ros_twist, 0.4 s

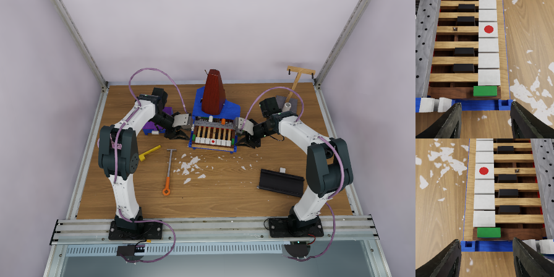R 334 -102 118, 8 70 -71, 99 -12 -1, 44. L 365 110 116, -10 -70 -70, -99 13 2, 41. Camera -146 26 968, 50 0 -87, -1 -100 -1

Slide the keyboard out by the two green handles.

right_twist: {linear: {x: 0.002, y: 0.021, z: -0.020}, angular: {x: 0.00, y: -0.01, z: 0.00}}
right_gripper: {position: 0.043}
left_twist: {linear: {x: -0.004, y: -0.021, z: -0.021}, angular: {x: 0.00, y: 0.00, z: -0.01}}
left_gripper: {position: 0.042}
